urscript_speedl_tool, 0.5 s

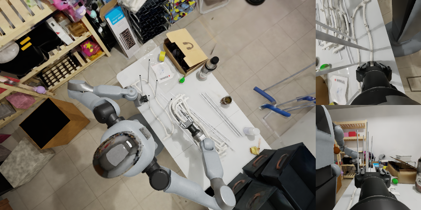R 147 1140 86, -64 6 76, 77 3 64, 44. L -92 1385 211, 36 93 -3, -87 33 -38, 14. Camera 1401, 0 99 13, 100 0 0

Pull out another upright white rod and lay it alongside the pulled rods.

speedl(in_tool([0.001, -0.027, 0.024, 0.01, 0.08, 0.01]), a=5) # right
rq_move(145) # right
speedl(in_tool([0.000, 0.000, 0.000, 0.00, 0.00, 0.00]), a=5) # left
rq_move(255) # left
